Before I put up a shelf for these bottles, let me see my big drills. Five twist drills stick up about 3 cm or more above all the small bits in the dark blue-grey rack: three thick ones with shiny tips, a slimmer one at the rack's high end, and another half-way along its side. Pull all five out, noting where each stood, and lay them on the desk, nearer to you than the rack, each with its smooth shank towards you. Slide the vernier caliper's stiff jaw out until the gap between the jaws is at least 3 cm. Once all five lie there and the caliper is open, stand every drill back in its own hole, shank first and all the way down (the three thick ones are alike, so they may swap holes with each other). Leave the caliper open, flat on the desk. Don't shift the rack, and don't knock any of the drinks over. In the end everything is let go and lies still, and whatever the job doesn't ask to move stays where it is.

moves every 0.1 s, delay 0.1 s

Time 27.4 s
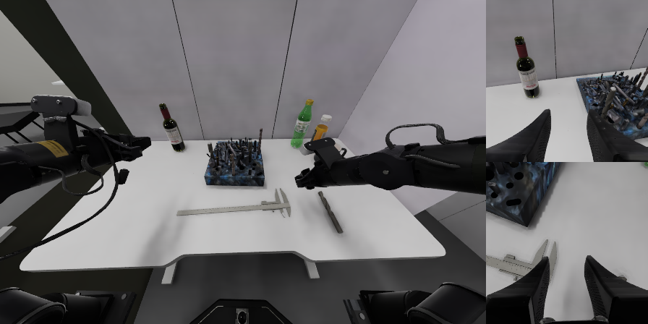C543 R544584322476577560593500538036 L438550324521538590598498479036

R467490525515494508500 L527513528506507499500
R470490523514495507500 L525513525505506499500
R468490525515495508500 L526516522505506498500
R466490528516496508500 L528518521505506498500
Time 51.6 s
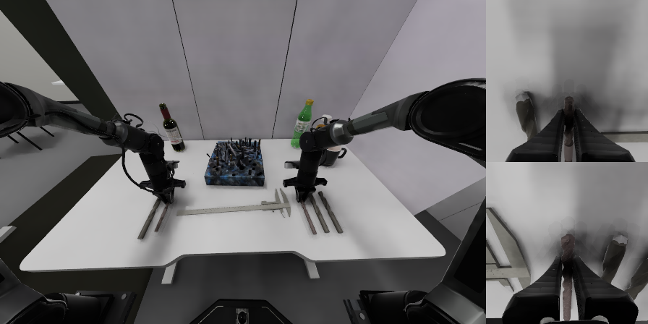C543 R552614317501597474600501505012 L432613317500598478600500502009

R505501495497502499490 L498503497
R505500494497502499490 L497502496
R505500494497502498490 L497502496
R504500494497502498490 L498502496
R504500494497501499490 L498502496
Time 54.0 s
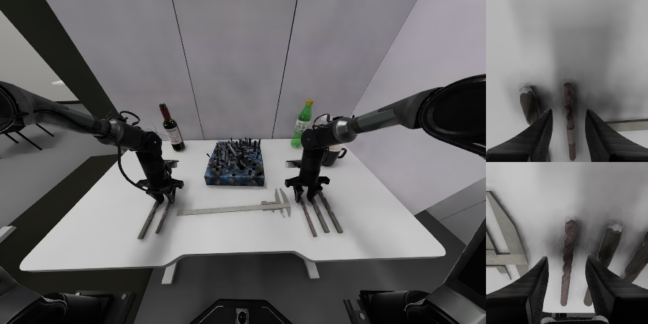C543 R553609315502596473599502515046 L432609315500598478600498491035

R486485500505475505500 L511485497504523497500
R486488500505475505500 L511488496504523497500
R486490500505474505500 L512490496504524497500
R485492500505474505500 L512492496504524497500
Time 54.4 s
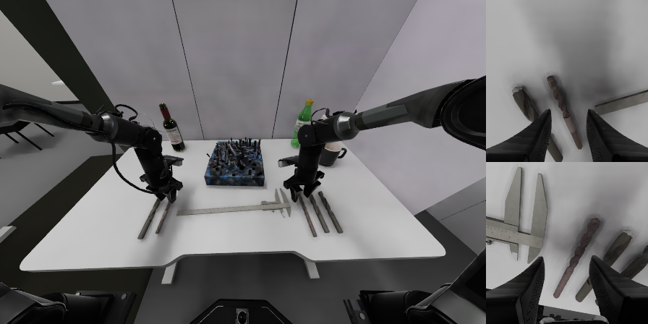C543 R549605314504597477591506541046 L436605314498598482594495466035

R484493501505474505500 L513493497504524497500
R484495502506474505500 L513494498505524496500
R484495503506474505500 L513495498505524496500
R484496503506475505500 L513496499505524497500
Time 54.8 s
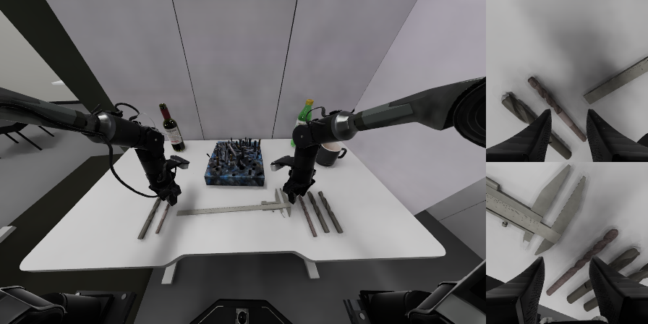C543 R544604313505598481576509565046 L439604311498599484581493442035

R483496503506475505500 L514497499505524497500
R483497502506474505500 L514498499505524497500
R483497502506474505500 L514498499505523497500
R483498503506474505500 L514498499505523497500
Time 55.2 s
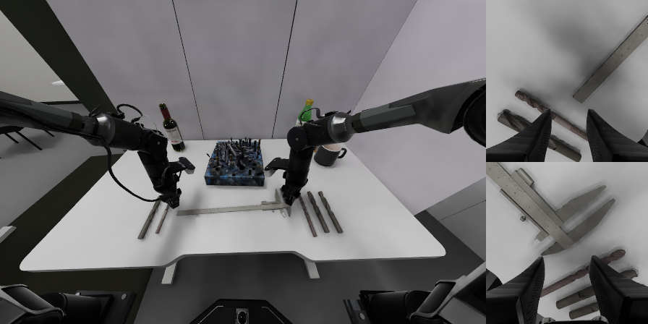C543 R540604312505599485555510583046 L443603309497599488563492423035

R482498503506474505500 L514498499505524497500
R482498503507474504500 L515499498505524497500
R482498502507474504500 L515499498505524497500
R482498502506475504500 L515499498505523497500
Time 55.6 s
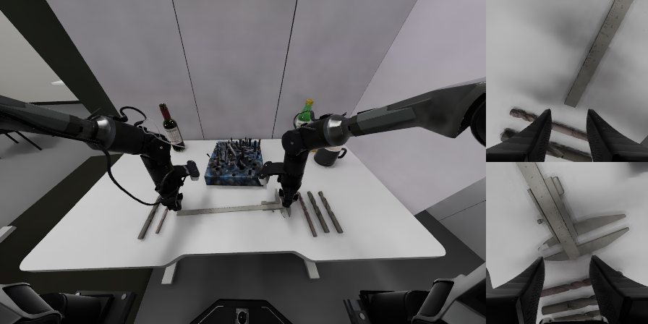C543 R536604312505599490529508595046 L446604308497600491541493409035

R483498502505478504500 L514499499505520498500
R485498503505482503500 L512499500505516498500
R486499503505485503500 L511499500504514498500
R487499503504486503500 L510499500503513498500
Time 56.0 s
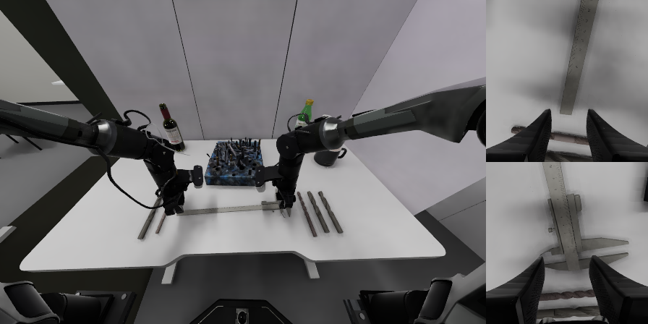C543 R532605311504600494508506599046 L449604306497600495522495403035

R487499502504487503500 L510499500503512498500
R487499502504487503500 L510500500503512498500
R489499502504490502500 L509499501503509498500
R492499503503493502500 L506498502503505499500
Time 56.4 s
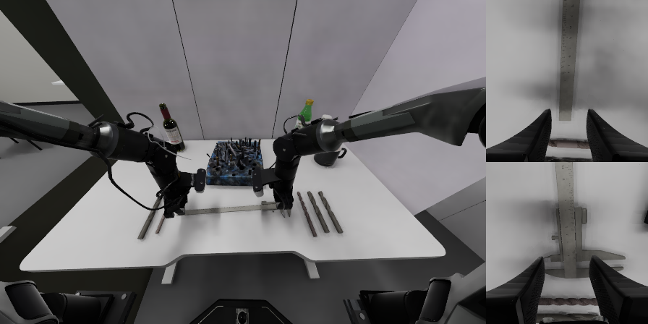C543 R529605311503600496496504600046 L451605305498600496510496401035

R495498503502496502500 L505498502503502499500
R496498503502498502500 L504498502
R496498503 L504498502
R496498503 L504497503
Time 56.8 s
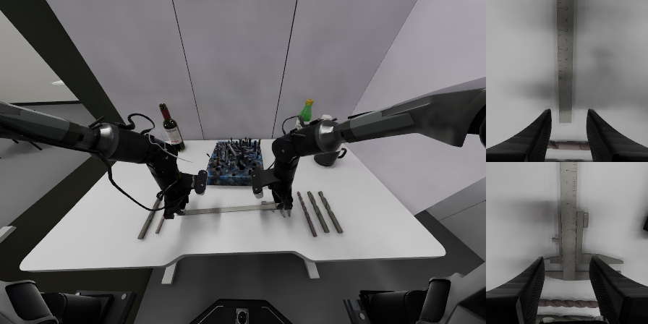C543 R529605311503600497493503600046 L452605305498600497508497400035

R497498503 L503498502
R497498502 L502499501
R498499501
R499499501
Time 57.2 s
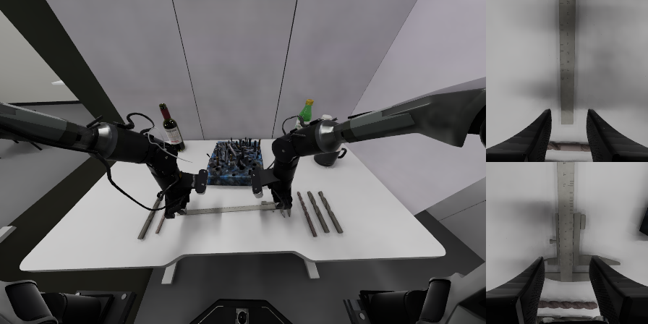C543 R528605312502600498492502600046 L453604306499600498508498400035

hold
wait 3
R497508500 L501508501
R495515500500502500500 L502514501
R495519500 L502518501
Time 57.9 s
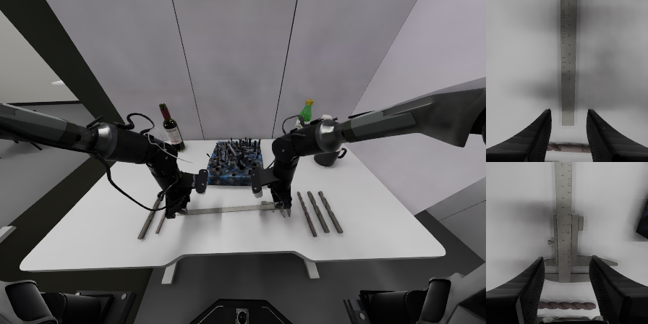C543 R527606313501600499492501600046 L453605306500600500508500400035

R497519499499503499500 L501519500
R499517499499503499500 L500517499
R500515499 L499515499
R501514499 L499514499
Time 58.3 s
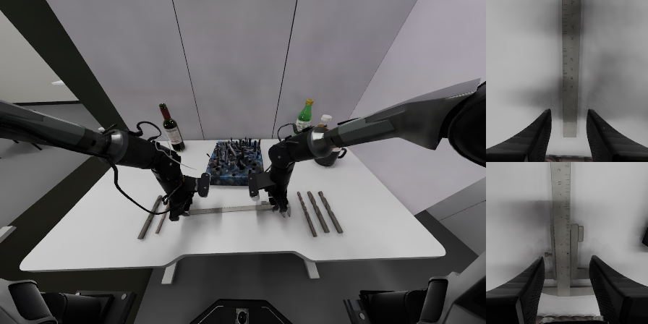C543 R526611313501600499493501600046 L454610307500600500508500400035

R501513499 L499513499
R501513498 L499513499
R502513498 L499513498
R502510498 L498510498
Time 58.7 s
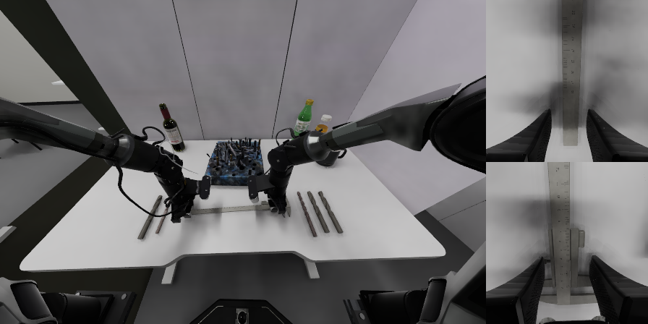C543 R526613313500600499494501600046 L454613307500600500508500400035

R502507499 L498507498
R502505499 L499505498
R502505499 L498504498
R502505499 L498504498
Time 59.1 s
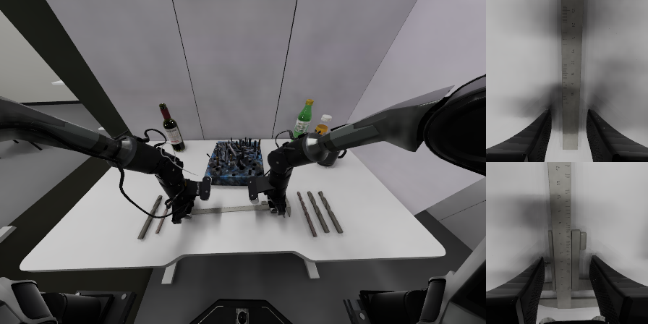C543 R526614312500600499494501600046 L454614307500600500508500400035

R502505499 L499503499
R501503499 L499502499
R501502499
R501503499
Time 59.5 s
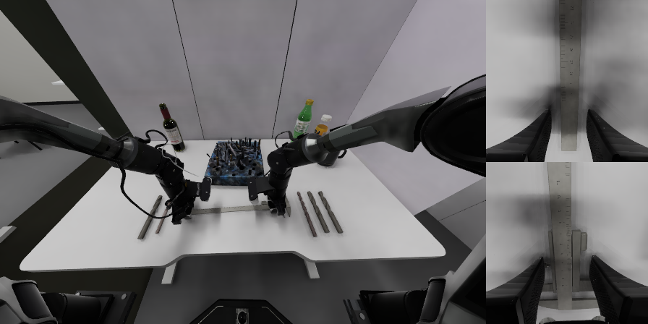C543 R526615312501600499495501600046 L453614306499600499508499400035

R501502500499500499496 L499501500499500500496
R501502500 L499500500
R501502499499500499460 L499500499499500500466
R501501499499500500460 L500500499499499500468
